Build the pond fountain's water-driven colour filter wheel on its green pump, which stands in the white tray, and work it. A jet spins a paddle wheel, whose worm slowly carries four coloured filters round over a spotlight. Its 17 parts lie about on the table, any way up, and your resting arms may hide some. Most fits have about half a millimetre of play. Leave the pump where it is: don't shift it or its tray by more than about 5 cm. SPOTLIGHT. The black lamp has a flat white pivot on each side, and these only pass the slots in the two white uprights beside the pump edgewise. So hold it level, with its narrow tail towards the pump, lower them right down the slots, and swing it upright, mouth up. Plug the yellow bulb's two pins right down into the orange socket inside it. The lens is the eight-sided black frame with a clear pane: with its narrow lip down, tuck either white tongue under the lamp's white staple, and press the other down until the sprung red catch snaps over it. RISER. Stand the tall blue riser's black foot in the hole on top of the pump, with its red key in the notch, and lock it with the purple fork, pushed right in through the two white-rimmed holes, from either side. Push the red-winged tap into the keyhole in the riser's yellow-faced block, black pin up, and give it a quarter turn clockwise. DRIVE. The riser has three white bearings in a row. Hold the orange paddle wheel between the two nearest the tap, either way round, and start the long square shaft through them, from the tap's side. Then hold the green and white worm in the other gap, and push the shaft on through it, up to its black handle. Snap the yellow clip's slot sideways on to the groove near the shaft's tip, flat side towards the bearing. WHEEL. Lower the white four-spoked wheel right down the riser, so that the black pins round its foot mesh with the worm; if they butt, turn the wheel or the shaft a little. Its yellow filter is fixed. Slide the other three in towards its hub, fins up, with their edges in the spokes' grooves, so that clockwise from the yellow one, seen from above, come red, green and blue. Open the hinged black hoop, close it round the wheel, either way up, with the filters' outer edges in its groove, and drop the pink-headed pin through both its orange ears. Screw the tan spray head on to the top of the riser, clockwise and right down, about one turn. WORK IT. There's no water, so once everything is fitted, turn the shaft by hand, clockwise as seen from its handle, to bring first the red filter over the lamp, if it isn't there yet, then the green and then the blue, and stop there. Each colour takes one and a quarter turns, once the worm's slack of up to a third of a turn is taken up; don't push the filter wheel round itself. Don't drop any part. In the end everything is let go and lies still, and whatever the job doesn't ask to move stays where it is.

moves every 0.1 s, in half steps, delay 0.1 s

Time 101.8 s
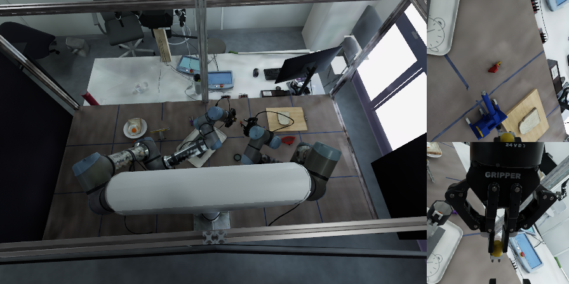C564 R556816440455552573539439568031 L540825450541585533528453584016

L345612539431392520490
L332612534430382524490
L324604528432374526490
L323592520438372526490
L331576510444374527490
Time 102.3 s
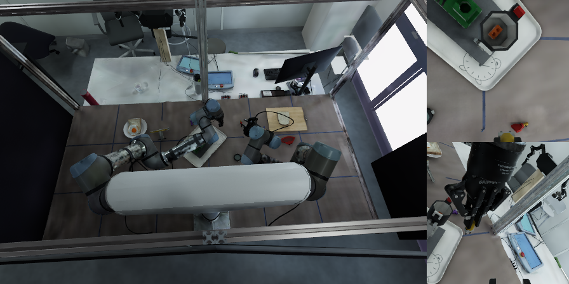C564 R556816440455552573539439568031 L516842455516597517477487596016

L343562505452380527490
L362548500460392526490
L384538497469410524490
L414526495477434519490
L444516497485456511490
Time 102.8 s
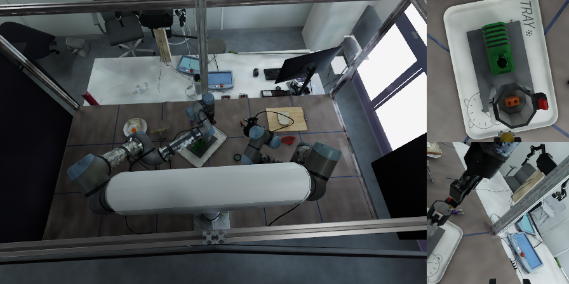C564 R556816440455552573539439568031 L495850455498600498429500570016

L468508498492474508490
L482504499496486504490
L490502499498494502490
L494502500
L496502502
